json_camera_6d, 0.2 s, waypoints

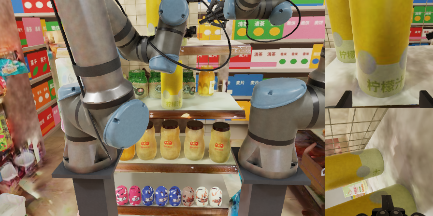R 168 -361 978, -84 29 45, 35 94 5, 1. L 53 -273 890, 9 -10 99, 100 1 -9, 88. Camera 380, -2 -93 -36
{"right": {"position": [0.168, -0.361, 0.978], "rotation": [0.408, -0.197, 0.891, 0.350, 0.936, 0.046], "gripper": 0.001}, "left": {"position": [0.053, -0.273, 0.890], "rotation": [0.005, -0.995, -0.100, 0.996, 0.014, -0.089], "gripper": 0.088}}

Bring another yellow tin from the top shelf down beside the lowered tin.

{"right": {"position": [0.167, -0.364, 0.981], "rotation": [0.399, -0.199, 0.895, 0.353, 0.934, 0.050], "gripper": 0.000}, "left": {"position": [0.053, -0.274, 0.890], "rotation": [0.006, -0.995, -0.101, 0.996, 0.016, -0.090], "gripper": 0.088}}
